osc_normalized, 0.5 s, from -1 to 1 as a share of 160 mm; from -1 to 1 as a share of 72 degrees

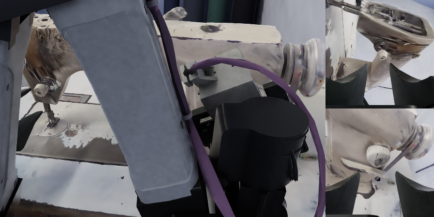R 213 -504 131, 100 -1 0, -1 -87 48, 64. L 225 -149 114, 99 -14 -3, 7 30 95, 39. Camera -191 -429 421, 82 12 -57, 14 -99 1

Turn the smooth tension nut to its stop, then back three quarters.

[0.000, -0.001, 0.002, 0.000, 0.000, 0.000, -0.46, -0.001, 0.004, 0.001, 0.000, 0.000, 0.000, 0.11]
